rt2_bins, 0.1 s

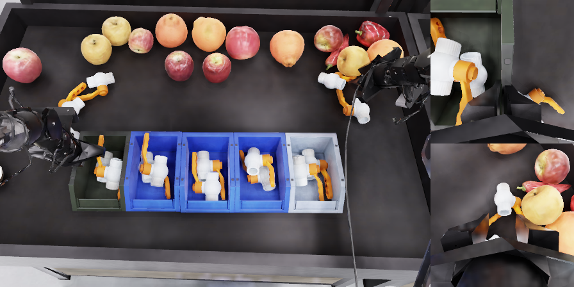R 585 -362 109, 50 33 -80, 76 -61 22, 39. L 370 310 71, 15 -1 -99, 0 100 -1, 2. Camera -3 1 845, 48 0 -88, 0 -100 1

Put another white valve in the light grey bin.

0 128 128 128 128 128 128 142 128 128 128 128 128 128 255
